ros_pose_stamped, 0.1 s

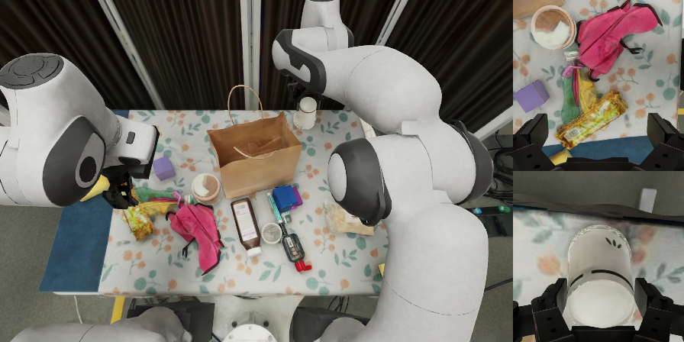R 680 -144 86, -21 -4 -98, 15 -99 1, 58. L 322 252 291, -4 0 -100, -100 2 4, 85. Camera 115 -19 878, 38 3 -92, 5 -100 -1
right_pose: {position: {x: 0.6801, y: -0.1443, z: 0.0861}, orientation: {x: 0.991, y: 0.076, z: -0.107, w: 0.011}}
right_gripper: {position: 0.0578}
left_pose: {position: {x: 0.3224, y: 0.2520, z: 0.2905}, orientation: {x: 0.701, y: -0.713, z: -0.017, w: 0.014}}
left_gripper: {position: 0.0849}

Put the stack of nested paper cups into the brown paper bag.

right_pose: {position: {x: 0.6790, y: -0.1444, z: 0.0870}, orientation: {x: 0.991, y: 0.075, z: -0.107, w: 0.011}}
right_gripper: {position: 0.0579}
